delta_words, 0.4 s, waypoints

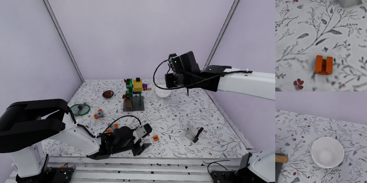R 172 326 462, -8 54 84, 98 -10 15, 48. L 36 547 233, 79 49 36, 41 1 -91, 57. Camera 598, -1 67 74, 100 2 0

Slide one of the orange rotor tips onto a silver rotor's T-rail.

R open 1 L right 44 down 34 away 17 tipaway 2 cw 5 tipleft 1 close 1
